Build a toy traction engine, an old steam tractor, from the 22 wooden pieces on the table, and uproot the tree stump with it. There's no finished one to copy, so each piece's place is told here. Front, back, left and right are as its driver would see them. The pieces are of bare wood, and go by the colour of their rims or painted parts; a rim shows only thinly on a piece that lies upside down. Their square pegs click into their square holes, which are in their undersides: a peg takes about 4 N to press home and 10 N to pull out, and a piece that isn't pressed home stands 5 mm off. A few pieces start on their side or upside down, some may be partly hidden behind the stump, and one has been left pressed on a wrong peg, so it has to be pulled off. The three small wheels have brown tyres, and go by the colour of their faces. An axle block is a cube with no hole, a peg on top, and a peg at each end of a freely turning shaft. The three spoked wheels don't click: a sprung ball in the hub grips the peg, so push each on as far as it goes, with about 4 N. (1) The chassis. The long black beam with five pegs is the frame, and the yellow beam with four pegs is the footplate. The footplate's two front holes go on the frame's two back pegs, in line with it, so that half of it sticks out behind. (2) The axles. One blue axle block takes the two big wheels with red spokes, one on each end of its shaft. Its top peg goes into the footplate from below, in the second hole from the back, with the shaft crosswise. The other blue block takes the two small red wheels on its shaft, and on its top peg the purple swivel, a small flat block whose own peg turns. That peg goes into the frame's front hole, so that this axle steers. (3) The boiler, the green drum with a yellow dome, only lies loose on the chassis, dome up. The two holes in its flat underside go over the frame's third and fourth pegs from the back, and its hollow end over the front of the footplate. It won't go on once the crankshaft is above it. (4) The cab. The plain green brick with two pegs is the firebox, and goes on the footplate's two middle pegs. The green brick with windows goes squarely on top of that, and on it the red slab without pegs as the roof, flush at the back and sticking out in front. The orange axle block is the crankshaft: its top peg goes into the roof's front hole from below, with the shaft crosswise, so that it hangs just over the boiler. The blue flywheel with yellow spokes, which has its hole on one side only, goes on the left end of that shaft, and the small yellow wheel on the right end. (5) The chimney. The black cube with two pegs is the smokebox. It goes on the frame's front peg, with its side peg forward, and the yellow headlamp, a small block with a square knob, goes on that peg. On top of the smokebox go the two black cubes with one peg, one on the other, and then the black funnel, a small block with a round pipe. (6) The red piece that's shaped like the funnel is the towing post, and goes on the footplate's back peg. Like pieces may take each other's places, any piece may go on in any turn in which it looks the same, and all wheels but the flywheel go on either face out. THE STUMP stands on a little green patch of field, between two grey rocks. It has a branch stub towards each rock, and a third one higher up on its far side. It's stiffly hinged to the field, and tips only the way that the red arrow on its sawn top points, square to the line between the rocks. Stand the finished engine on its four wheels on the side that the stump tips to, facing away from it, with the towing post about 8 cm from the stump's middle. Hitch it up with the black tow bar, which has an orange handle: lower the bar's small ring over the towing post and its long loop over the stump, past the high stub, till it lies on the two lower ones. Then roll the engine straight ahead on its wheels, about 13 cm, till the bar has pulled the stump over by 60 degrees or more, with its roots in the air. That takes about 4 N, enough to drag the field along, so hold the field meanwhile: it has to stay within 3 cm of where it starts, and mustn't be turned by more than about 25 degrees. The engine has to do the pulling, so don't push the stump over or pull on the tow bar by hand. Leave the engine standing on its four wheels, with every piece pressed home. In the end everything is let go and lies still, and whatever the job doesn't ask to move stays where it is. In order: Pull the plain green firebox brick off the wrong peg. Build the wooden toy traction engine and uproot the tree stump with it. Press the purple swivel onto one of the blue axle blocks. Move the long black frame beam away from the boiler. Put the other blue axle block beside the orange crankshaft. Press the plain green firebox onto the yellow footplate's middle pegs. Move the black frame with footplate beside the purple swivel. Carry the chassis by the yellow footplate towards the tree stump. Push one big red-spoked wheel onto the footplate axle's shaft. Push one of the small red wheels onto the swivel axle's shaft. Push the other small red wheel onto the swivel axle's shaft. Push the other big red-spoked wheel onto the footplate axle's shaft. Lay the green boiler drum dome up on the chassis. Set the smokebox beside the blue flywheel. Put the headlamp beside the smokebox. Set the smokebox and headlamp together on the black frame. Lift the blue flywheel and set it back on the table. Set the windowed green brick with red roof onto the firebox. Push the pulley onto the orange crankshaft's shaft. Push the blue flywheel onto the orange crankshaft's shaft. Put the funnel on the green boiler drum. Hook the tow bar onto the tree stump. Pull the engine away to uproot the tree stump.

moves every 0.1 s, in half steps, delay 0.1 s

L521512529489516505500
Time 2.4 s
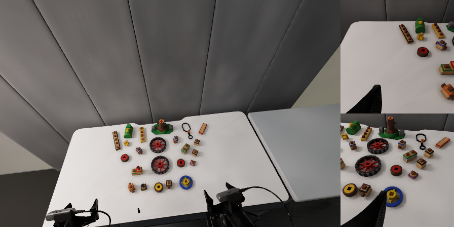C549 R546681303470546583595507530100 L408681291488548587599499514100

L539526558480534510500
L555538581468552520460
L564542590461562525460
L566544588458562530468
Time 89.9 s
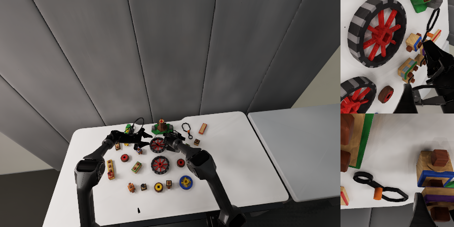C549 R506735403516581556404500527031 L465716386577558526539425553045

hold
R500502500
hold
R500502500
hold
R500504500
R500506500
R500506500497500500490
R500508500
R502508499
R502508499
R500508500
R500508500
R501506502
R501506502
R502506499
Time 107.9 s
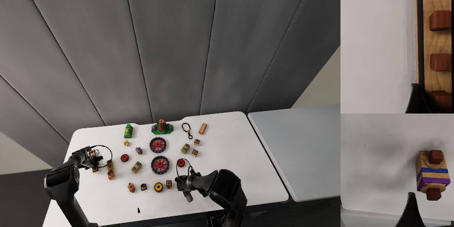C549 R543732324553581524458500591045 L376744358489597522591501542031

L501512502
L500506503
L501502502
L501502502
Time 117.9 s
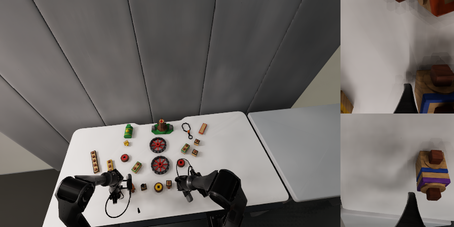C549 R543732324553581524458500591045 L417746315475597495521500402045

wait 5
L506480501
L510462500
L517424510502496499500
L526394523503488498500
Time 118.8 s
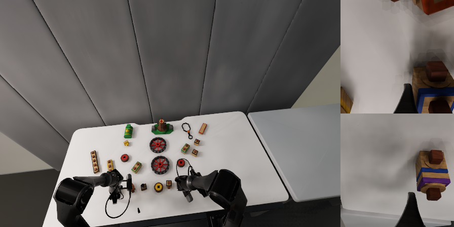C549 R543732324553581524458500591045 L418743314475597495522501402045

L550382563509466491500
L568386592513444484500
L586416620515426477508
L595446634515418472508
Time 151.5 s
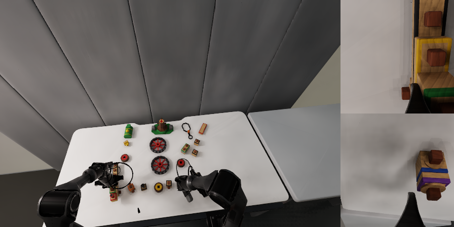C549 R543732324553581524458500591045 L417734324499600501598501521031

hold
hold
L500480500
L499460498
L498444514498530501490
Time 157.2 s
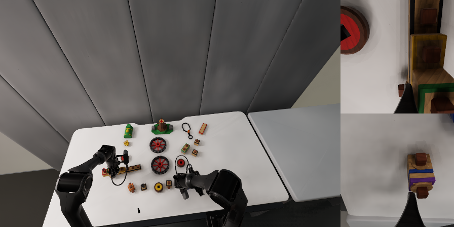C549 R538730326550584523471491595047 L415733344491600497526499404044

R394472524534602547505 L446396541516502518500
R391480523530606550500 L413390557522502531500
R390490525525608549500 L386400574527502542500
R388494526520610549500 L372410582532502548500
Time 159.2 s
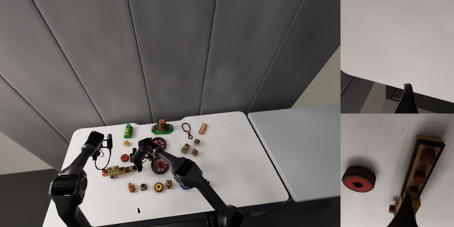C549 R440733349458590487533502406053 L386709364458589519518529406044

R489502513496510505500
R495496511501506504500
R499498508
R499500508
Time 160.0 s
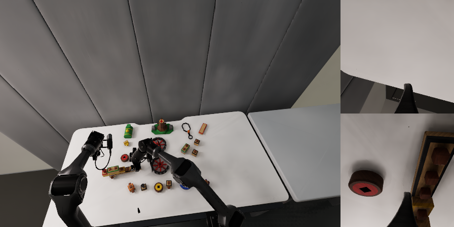C549 R437735351455588488527501404053 L386709364458589519518529406044

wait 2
R492516496
R485530493
R477546492499498498500
R471556491
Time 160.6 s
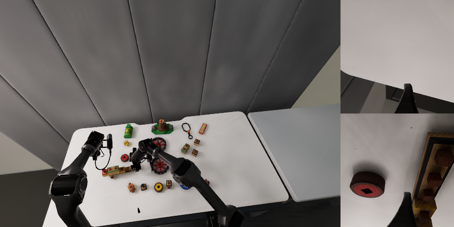C549 R437736352454588489526501403053 L386709364458589519518529406044

R474548487
R480540485
R487524489
R493512493
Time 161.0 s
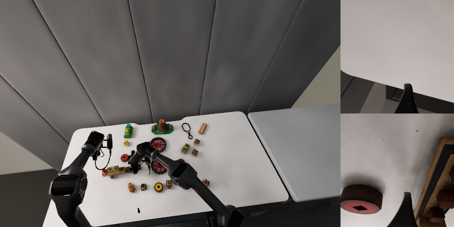C549 R433743351454588488526500403053 L386709364458589519518529406044

R498506494
R498506494
R501506494
R500506493
R501508494500498497460
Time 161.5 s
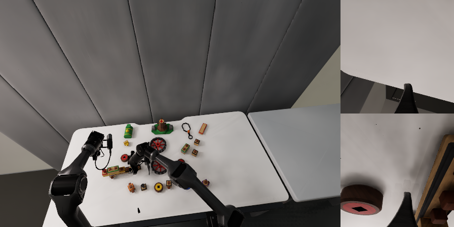C549 R432744351454588488525500403053 L386709364458589519518529406044

R500506497500498497460
R502504499502500499461
R502502499500500500469
R502502499500500500469
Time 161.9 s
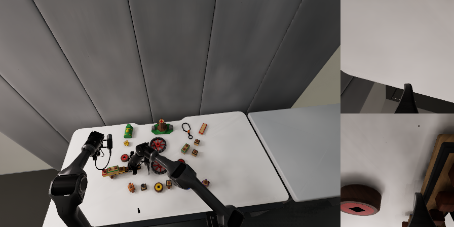C549 R432744350454588488526500403031 L386709364458589519518529406044

R502502499499500498469
R502504499
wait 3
R501484502
R501468502
R506458501
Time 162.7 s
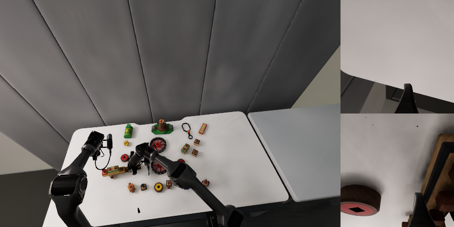C549 R432744350455588488526500403031 L386709364458589519518529406044

R507452503501498502490
R522418497502490503490
R536384492503482505490
R566360482507470507490
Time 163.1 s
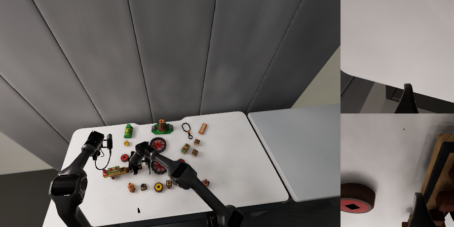C549 R435740348459590485529498404031 L386709364458589519518529406044

R590354478511462509490
R616370469515456511490
R630386461518452512490
R642408458521450509490
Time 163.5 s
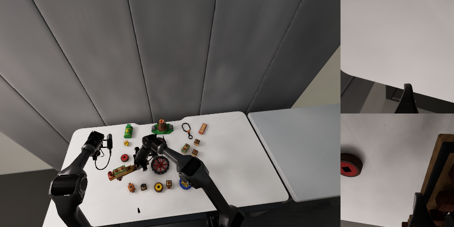C549 R451720344461590481548503412031 L386709364458589519518529406044

R643424457526448509490
R650440455529444506490
R654454454531442505490
R660470455532440500490
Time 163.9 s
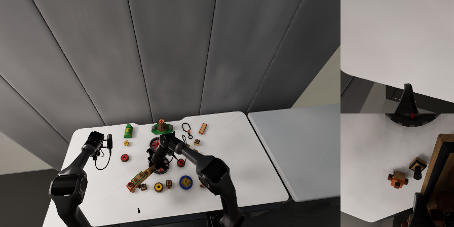C549 R476710336465592481571513431031 L386709364458589519518529406044

R662482455534438496490
R662496455533434491490
R663504457532432487490
R663518457527430483490
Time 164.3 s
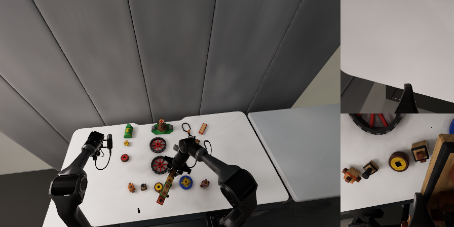C549 R503708329474596486591519463031 L386709364458589519518529406044

R663526460522428479490
R662538458510426476490
R660546459503426473490
R655556456483428473490
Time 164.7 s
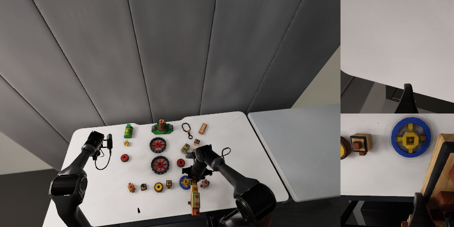C549 R530713322491599488599510502031 L386709364458589519518529406044

R648564453467432472490
R612560464462448478490
R584560462454458481490
R569540458461456483490
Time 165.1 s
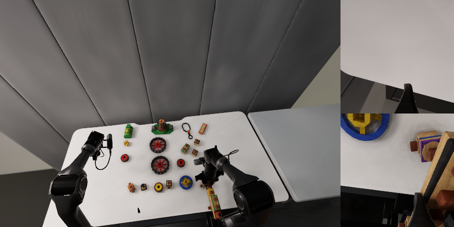C549 R546722320503598479598501521031 L386709364458589519518529406044

R559518458469454488490
R550502457474458491490
R542498453474468491490
R532498452475482493490
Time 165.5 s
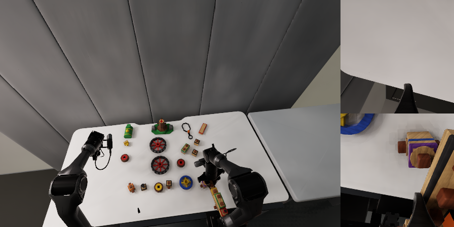C549 R551726321510597476594498534032 L386709364458589519518529406044

R528498450475486493490
R528498450475486493490
R527498451475486493490
R527498451475486493490
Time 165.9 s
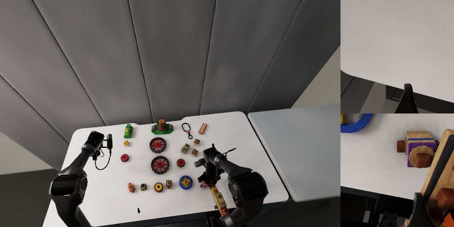C549 R551726321511597476594498534032 L386709364458589519518529406044

R527498451477486495490
R527498451477486495490
R527498451475486493490
R527498451475486493490
R527496451477486495490
R527496451477486495490
R527498451477486495490
R525498453477486495490
R500500500500500500490
hold
R504500495
R504502492
R499492516
R493484539498500501490
R490478559504500502490
R483474579515502507490
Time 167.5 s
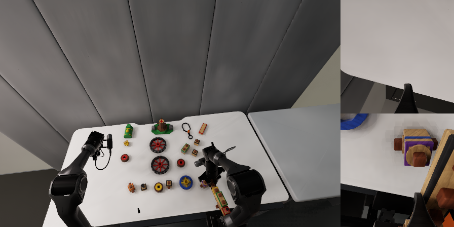C549 R552726323512595473593498536032 L386709364458589519518529406044

R480474586520504508490
R480474586523504508490
R484480563517504507490
R487486541512504506490
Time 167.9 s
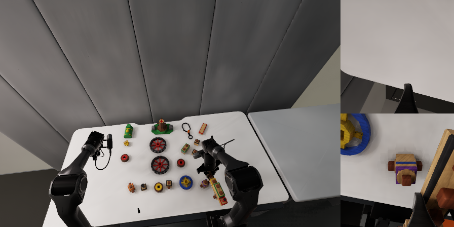C549 R550723333511597479593498537032 L386709364458589519518529406044

R490492524508504504490
R491492521508504504490
R491492521508504504490
R491492521508504504490
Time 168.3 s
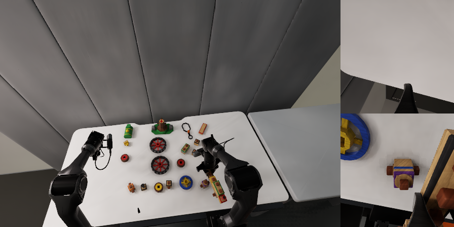C549 R550722335510598480593498537032 L386709364458589519518529406044

R492494516507504503490
R493496510504504502490
R493498507
R495500506
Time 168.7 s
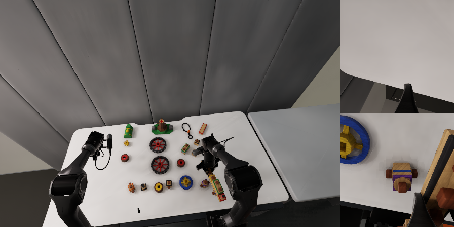C549 R549722337510598482593497536032 L386709364458589519518529406044

R497500502
hold
hold
hold
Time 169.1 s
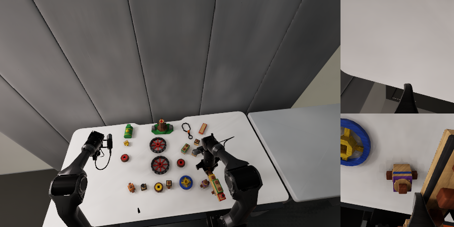C549 R549721337509598483593497536032 L386709364458589519518529406044

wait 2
R512512516500480497490
R522524531498460494490
R527528542496438491490
R530528545495424489490
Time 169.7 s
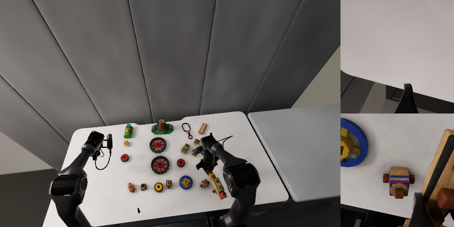C549 R550724340511598483589497545032 L386709364458589519518529406044

R529524541493416487490
R526522540493414487490
R524520537492414486490
R524518537492414486490
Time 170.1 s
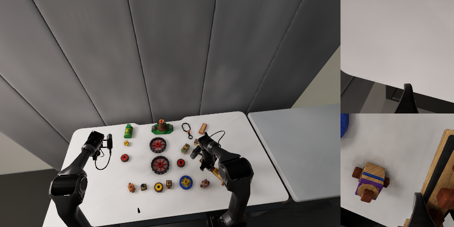C549 R554729346523596487563496578032 L386709364458589519518529406044

R524518537492414486490
R525518539490414485490
R527522537490414485490
R528524536488414484490
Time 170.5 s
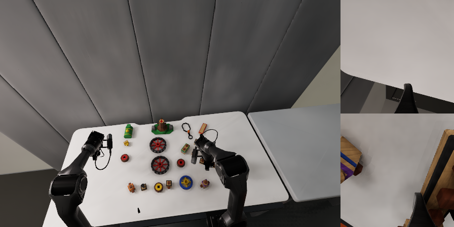C549 R557732352532595496522497598032 L386709364458589519518529406044

R533532543488418484490
R536540550490422485490
R526542536493446490490
R517540517495470493490
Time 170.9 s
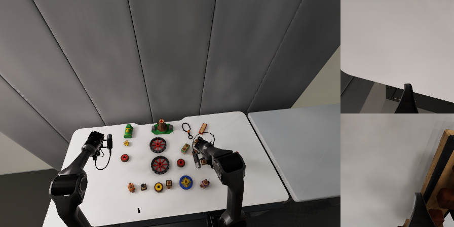C549 R561738359537593506480502598032 L386709364458589519518529406044

R511524502497488495490
R509512499498494497490
R508502497
R508500497
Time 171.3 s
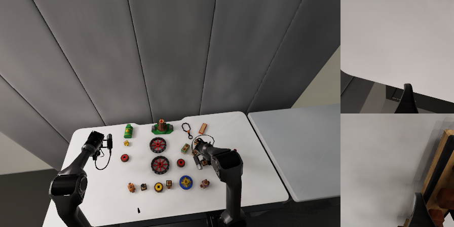C549 R562742361538592508472503596032 L386709364458589519518529406044

R509500496
R509500496
R508498497
R504498499
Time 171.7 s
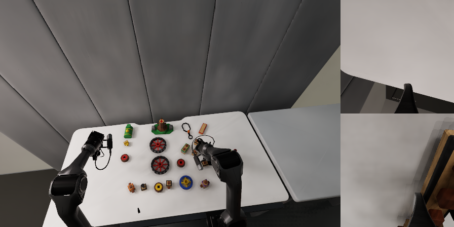C549 R562742360538592508471504596032 L386709364458589519518529406044

hold
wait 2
R498502501
R498508501
R497512502
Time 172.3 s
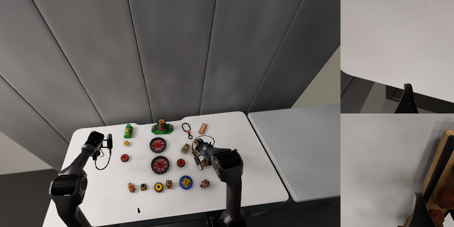C549 R563742360539592508470504595032 L386709364458589519518529406044

R497514502
R498512501
R498508501
R498506501
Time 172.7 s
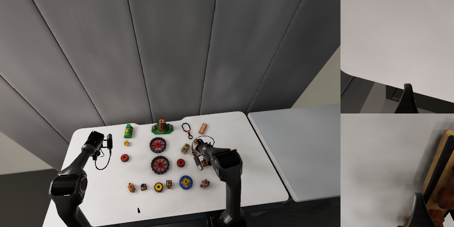C549 R563744361538592508470504595032 L386709364458589519518529406044

R498504501
R498504501500500500514
R498504501500500500514
R498504501500500500512
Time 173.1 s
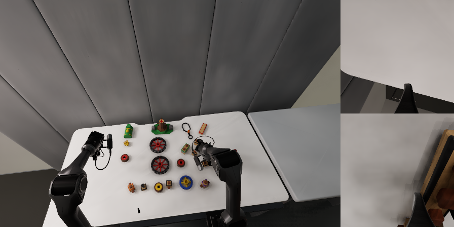C549 R563744361539592508470504595038 L386709364458589519518529406044

R497504500
R497504500
R496502501
hold
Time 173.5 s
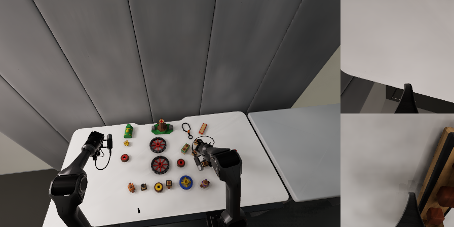C549 R563744361539592508471504595045 L386709364458589519518529406044

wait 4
R493482497
R487466492
R481446491507518503500
R481430491513534505500
R487436492528568512500
R494448492538594519500
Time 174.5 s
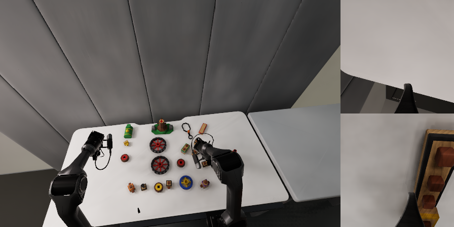C549 R560737360538592509481499598045 L386709364458589519518529406044

R497462492542612521509
R497468492543616523509
R500474493543620523500
R500478493542620521500
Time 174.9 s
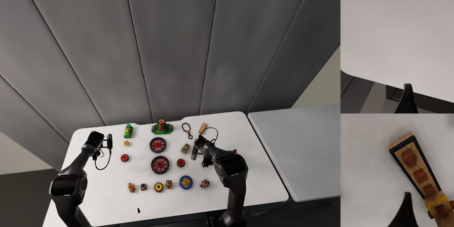C549 R558732360533594510539477589053 L386709364458589519518529406044

R499482496541622523500
R498484494540622521500
R499486496538622522500
R498486497537622520500
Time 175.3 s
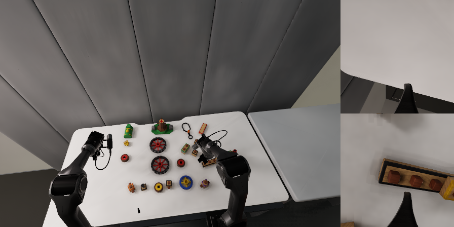C549 R557731360529595510587469539053 L386709364458589519518529406044

R499490496535622522500
R499492496534622520500
R498496497534622520500
R497500495531624520500
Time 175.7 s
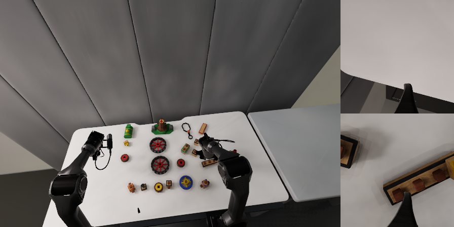C549 R557731360527596509592476469053 L386709364458589519518529406044

R497506495530624521500
R497512492528624519500
R499518491522606517500
R499524491516588513500
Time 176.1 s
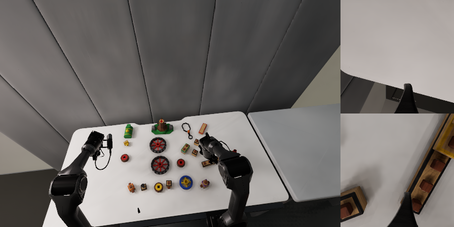C549 R556732360525597508552494415053 L386709364458589519518529406044

R501520492509552509500
R503514490501526504500
R505508489498510501500
R505506489
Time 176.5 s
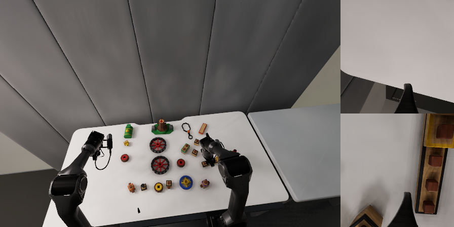C549 R555734360523597508525502403053 L386709364458589519518529406044

R504504492
R504504492
R504504492
R504504492
